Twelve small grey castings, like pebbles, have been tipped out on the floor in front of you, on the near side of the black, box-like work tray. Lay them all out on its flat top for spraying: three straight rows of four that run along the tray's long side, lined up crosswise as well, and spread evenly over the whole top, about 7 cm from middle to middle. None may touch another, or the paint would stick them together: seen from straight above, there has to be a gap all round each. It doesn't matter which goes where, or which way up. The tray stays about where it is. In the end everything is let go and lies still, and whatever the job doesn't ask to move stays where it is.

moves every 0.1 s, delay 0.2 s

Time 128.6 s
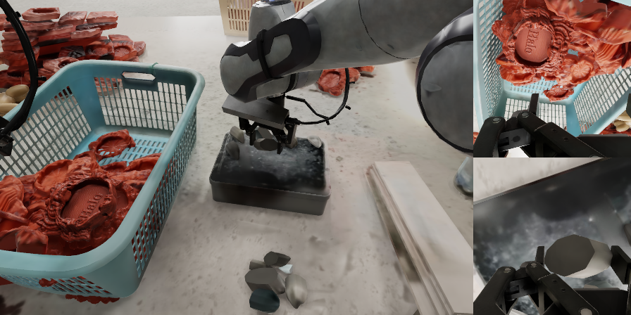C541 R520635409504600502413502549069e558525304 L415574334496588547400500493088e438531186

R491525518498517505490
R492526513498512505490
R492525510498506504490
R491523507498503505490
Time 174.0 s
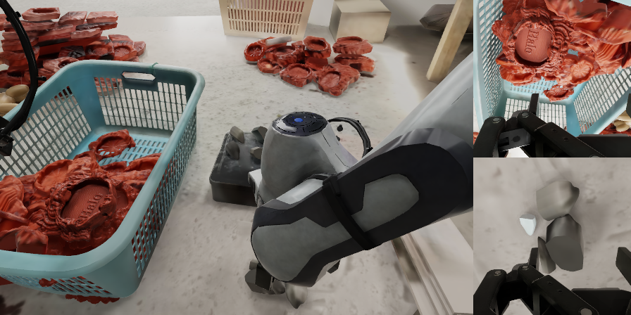C541 R520650333499600499455499411081e575505269 L415574334496588547400500493088e438531186

R499500505
R500499504
R500498503
R501499501
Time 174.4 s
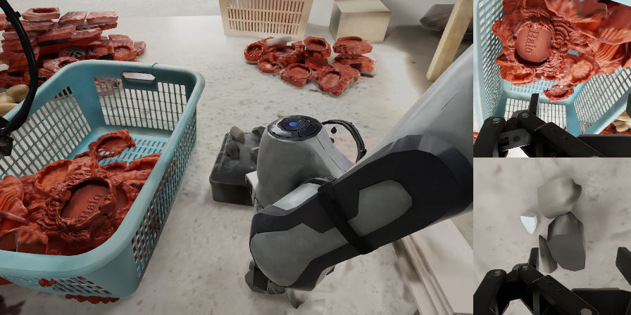C541 R519651334500600500455500411081e574506270 L415574334496588547400500493088e438531186

R502499500
R503500500
R503500499
R502500499
R502500499
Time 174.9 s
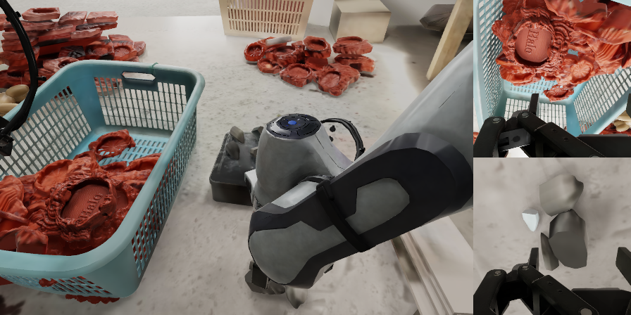C541 R519651335500600501455501411081e574506271 L415574334496588547400500493088e438531186

R501500498
R501500498
R501500498
hold
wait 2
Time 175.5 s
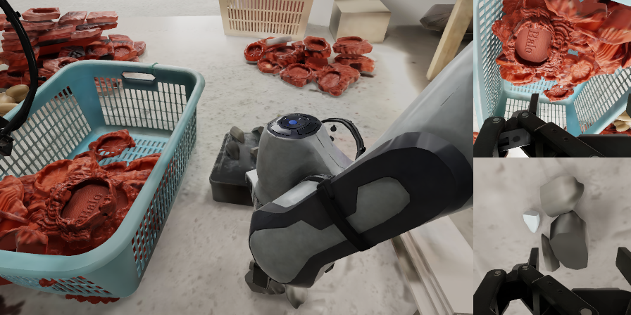C541 R519651335500600500455500411081e574506271 L415574334496588547400500493088e438531186

R500507499
R500515500
R500523500
R499530501
R498531501
R498530501
R498525502
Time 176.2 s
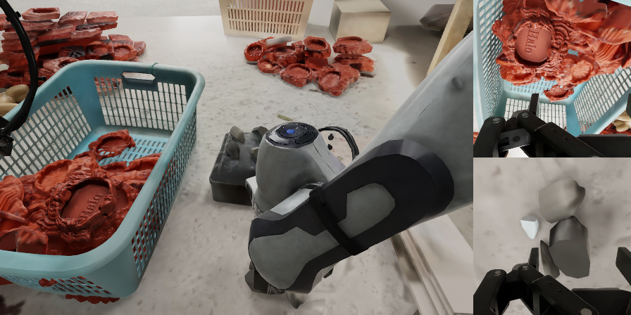C541 R520656334501600500455500411081e571507274 L415574334496588547400500493088e438531186

R497520503
R497514503
R496510504
R495506504
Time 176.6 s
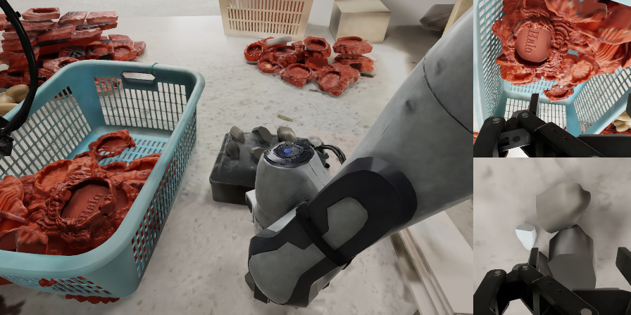C541 R520663334502600499455500411081e566509279 L415574334496588547400500493088e438531186

R495504504
R495502505
R495502505
R496502505
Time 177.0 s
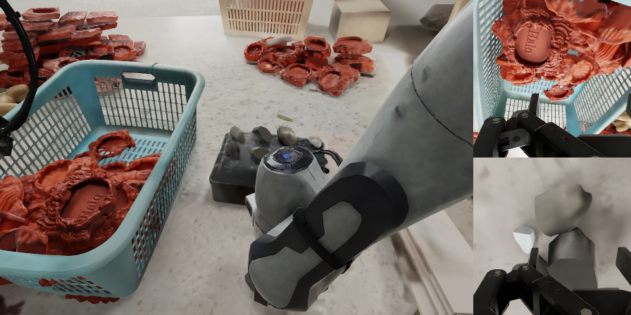C541 R520665334502600499455500411081e565510280 L415574334496588547400500493088e438531186

R496502505
R497503503
R497502502
R498502501499500501460
R498501500499500501460
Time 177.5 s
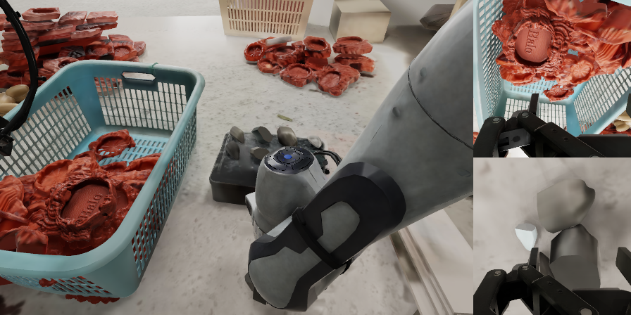C541 R520665335501600501455501411081e565510280 L415574334496588547400500493088e438531186

R499500500500500501460
R500499499500500500460
R501499499500500500460
R501499498500500500460
